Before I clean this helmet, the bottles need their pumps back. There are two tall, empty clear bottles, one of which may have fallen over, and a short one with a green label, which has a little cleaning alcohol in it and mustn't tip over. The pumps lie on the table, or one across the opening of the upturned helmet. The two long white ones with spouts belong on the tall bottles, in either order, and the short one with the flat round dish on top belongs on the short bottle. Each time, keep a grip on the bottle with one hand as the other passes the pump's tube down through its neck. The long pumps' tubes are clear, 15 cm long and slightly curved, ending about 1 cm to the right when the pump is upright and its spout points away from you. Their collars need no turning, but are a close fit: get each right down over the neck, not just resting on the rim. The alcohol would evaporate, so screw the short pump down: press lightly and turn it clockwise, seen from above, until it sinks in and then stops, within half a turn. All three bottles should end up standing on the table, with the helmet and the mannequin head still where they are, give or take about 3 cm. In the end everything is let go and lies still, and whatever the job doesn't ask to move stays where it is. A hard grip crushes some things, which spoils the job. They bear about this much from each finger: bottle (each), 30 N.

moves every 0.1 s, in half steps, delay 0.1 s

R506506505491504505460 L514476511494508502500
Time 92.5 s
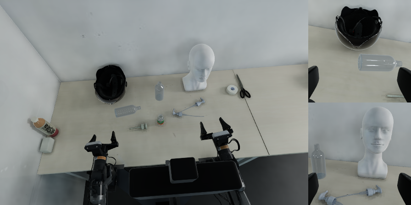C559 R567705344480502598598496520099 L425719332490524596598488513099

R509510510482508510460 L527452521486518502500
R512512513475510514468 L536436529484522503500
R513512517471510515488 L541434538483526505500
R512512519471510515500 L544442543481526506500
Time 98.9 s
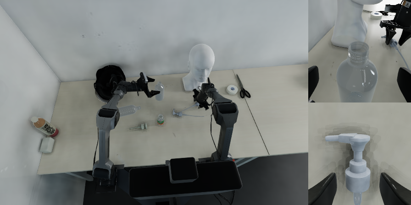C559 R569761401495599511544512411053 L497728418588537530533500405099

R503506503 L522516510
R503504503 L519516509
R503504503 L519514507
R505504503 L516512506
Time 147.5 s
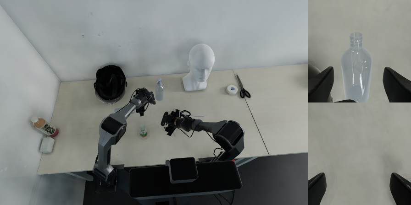C559 R515749364463583542537472589079 L464739386470592524520531407061

R552472549487502477500 L507488510507496494500
R558472554484502474500 L507488508507496494500
R550478548487502479500 L505490509507496494500
R551484543483500478500 L505490509505496494500
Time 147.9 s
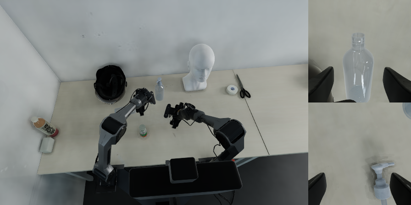C559 R524746371476591534534475591079 L464739386470592525520532407061

R546488541481498479500 L504490505
R543488539482498480500 L502492501
R538490535480496483500 L501498498
R532492530483496484500
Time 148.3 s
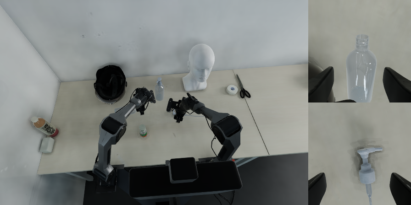C559 R531745377487596523530482594079 L465738387471592527522533408061

R526492525484496488500
R521492521487498491500
R518492520489498493500
R511492515494498495500
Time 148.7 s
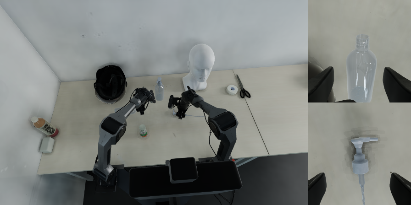C559 R535745380493599513527490596079 L465737388471592527522534408061

R510494514490496495500
R513498515485494492500
R515498516480492489500
R512498513485492492500
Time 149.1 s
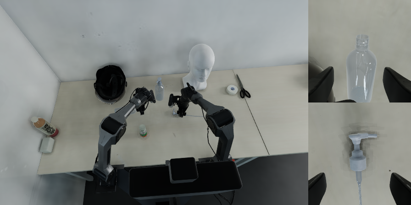C559 R537745382497600505523496597079 L465737387472592527522534408061

R507496510493496496500
R505494509
R503492510
R503492510
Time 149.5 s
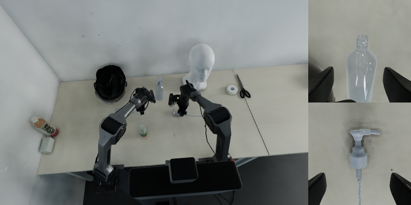C559 R537746382500600499520501598079 L465737387472592527522534408061

R501492510
R502494508
R501496504
hold
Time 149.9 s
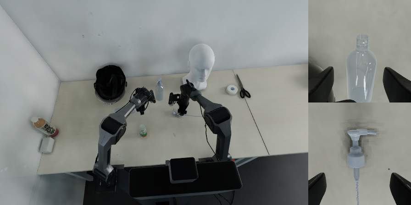C559 R538745383500600500521500598079 L465737387472592527522534408061

hold
hold
R498522499500498500494 L489528503497498503537
R496546495500496500494 L475554508493496506537
R496544495500496500489 L479552506495496506522
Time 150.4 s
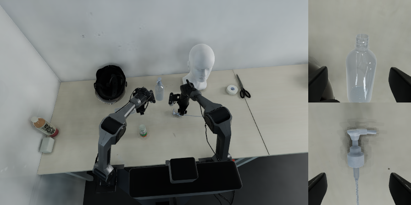C559 R538746383500600499521501598076 L464738387471592526523533408085

R495550497501496502489 L477562507494496508500
R491548498502496501489 L476560511494498508500
R491548497502496501489 L475558514494498508500
R491536497502496501490 L480544510498500507500
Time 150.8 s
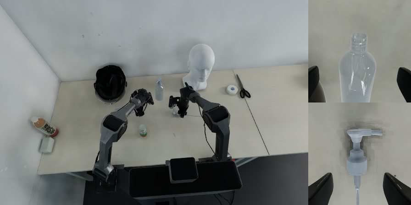C559 R538754382500600499519501598060 L460747388468592522525530408098

R493530498502496501495 L484538509498500507500
R491528498 L486534508498500507500
R491528498 L484534509497500505500
R493526498 L486532510
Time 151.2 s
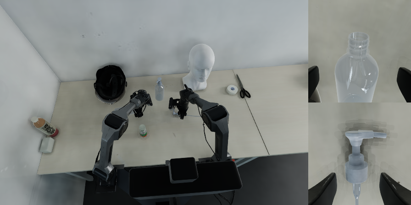C559 R538758382500600499518501598053 L458752389466592519525529408098

R493522498 L488528510
R493522496 L488528508499502504500
R493520496 L487528506498502507500
R493522496501496502500 L487528506498500507500
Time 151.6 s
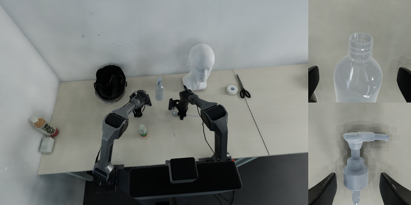C559 R538761382500600499518501598053 L456755389466592519526528408098

R493518496 L491522505
R493512496 L493516506
R493508496 L495512506
R493508496 L497510505
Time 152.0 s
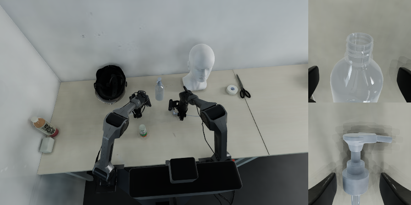C559 R538762382500600499517501599053 L455757389464592518526528407098

R493508496 L498510507
R493508496 L497510505
R495506497 L497508505
R495502497 L499502504
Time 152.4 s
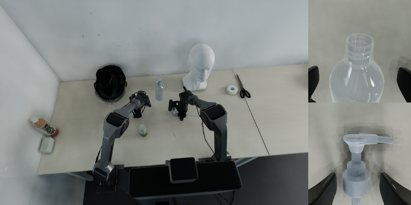C559 R538763382500600500516500599053 L455758390463591518525528407098

hold
hold
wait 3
R500500500500500500494 L501500502500500500494
R500500500500500500494 L500500500500500500494
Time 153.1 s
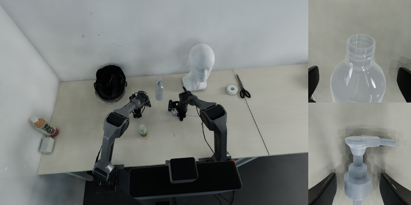C559 R538763382500600500516500599052 L455758390463591518525528407097

R500500500500500500489 L500500500500500500489
R500500500500500500489 L500500500500500500489
R500500500500500500489 L500500500500500500489
R500500500500500500489 L500500500500500500489
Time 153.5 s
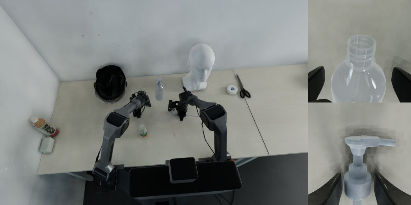C559 R538763382500600500516500599037 L455758390463591518525528407082

R500500500500500500489 L500500500500500500489
R500500500500500500489 L500500500500500500489
R500500500500500500489 L500500500500500500489
R500500500500500500494 L500500500500500500489
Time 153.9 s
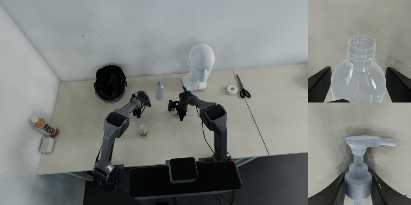C559 R538763382500600500516500599029 L455758390463591518525528407067

R500500500500500500494 L500500500500500500489
R500500500500500500494 L500500500500500500494
R500500500500500500505 L500500500500500500494
R492470507511502503500 L517480488509508495494
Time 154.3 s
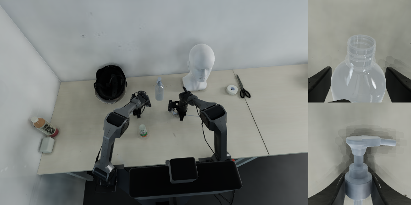C559 R538763382500600500516500599029 L455758390463591518525528407066

R485440511523502506500 L533458478519514492505
R477420513532504509500 L541448475529518485500
R472412517538506509500 L547444482536520481500
R471418515539508511500 L543450491538518474500
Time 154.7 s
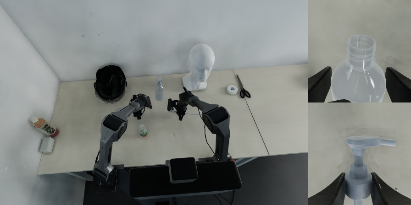C559 R534755382496599510517491598029 L458753387469590529521536409066

R471422513539508513500 L538454495537516472500
R470422511540508515500 L537456497534514469500
R468422512539508518500 L535456498534514467500
R464420513538508522500 L535456500531514464500
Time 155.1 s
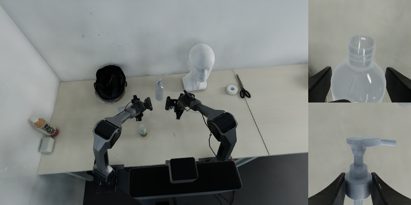C559 R529744383490595530521472594029 L464747387485586549520551416066

R464420511537506524500 L534456500528512462500
R461420510535506527500 L532458501526510461500
R461420508533506528500 L530460501523510460500
R459420508532504530500 L530462501519510459500
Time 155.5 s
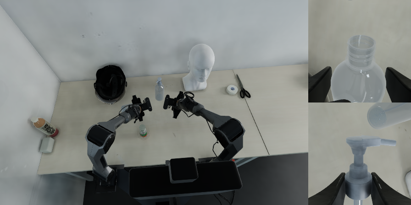C559 R523733384480586548529458586029 L469741387505578562526559423066

R458418506531504533500 L530462501516512457500
R456418507529502535500 L528462502514512456500
R456418505528500537500 L527464500512510457500
R456418505524500539500 L527464500508510456500
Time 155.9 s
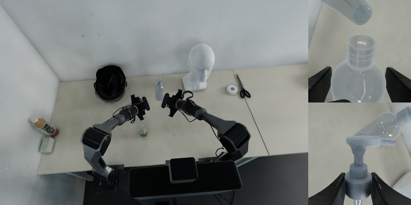C559 R516722385468573561538451579029 L473737388526569567536558427066

R453418504522498539500 L527466500506512457500
R452416502520496540500 L525468499501514456500
R452416500518496540500 L525472499499514456500
R452416500517494541500 L522480497496514457500
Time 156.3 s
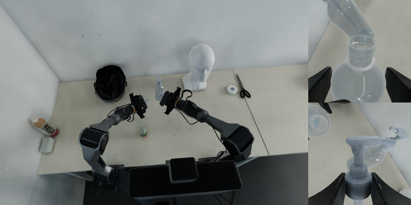C559 R509712385455558567547452574029 L476732390545559568544551426066

R450418500515494543500 L522490497492514459500
R450416500513492544500 L520494498490514459500
R452414500511490545500 L519492501488514462500
R450416500507488544500 L516490504488514462500
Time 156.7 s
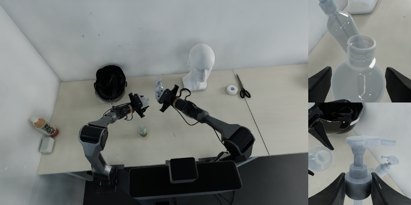C559 R502702386442543569555458572029 L479731390561550561549537421066

R448414501507484544500 L514490504487516464500
R446420502504480541500 L511496503485516465500
R449426505501480539500 L511502501484516467500
R450432507499480538500 L509506502484514469500
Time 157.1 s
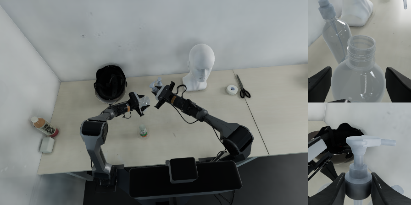C559 R493691385429527565557468576029 L480731391574542552548522415066

R452434506498478536500 L504510501483514472500
R452440508496476535500 L502510501484514474500
R455446509493476533500 L500512500484512476500
R469460507497482524500 L501510498488508483500
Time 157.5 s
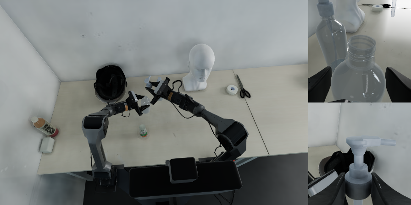C559 R484683387418513555553482583029 L480733392583534543544507410066

R473466508496484520500 L503508495493504492500
R474470512495484518500 L503508495495502497500
R474472512493482517500 L503508495
R486478508495488512500 L503508497
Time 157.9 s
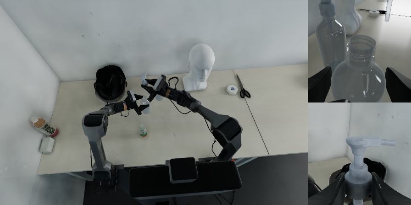C559 R479680388412506547546491588029 L480733392586531541543502410066

R490484509497490509500 L503508497
R491488511496490507500 L503508497
R489488512496490507500 L503508497
R489490512496490507500 L501506498
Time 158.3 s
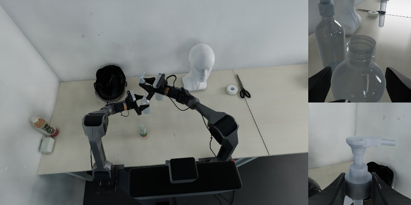C559 R476679389409504541541496591029 L480733392586531540542501409066

R489490512496490507500 L501506498
R489490512496490507500 L501506498
R495488510498494507500 L501506498
R500486506 L501506498
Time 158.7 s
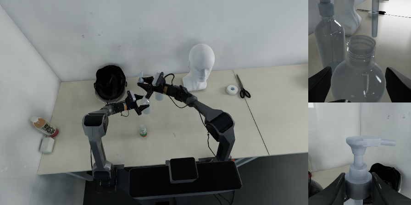C559 R474680391407502536536501593029 L480733392586530540542501409066

R503486503 L501504498
R504484505 L501504498
R504484505 L501506498
R503488503 L501504498
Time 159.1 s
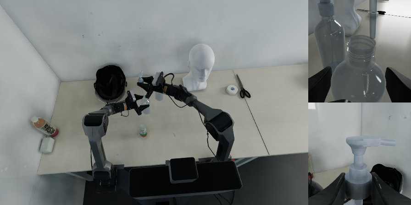C559 R473680391407501536536501593029 L480733392586530540542501409066

R502494501 L501504498
L500504500
L499504498
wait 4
R499520502
R497540505
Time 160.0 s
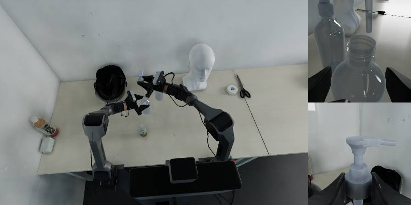C559 R474679391407500536536501593029 L480733392586530540542501409066

R504568505
R510588505
R512592505
R511590503
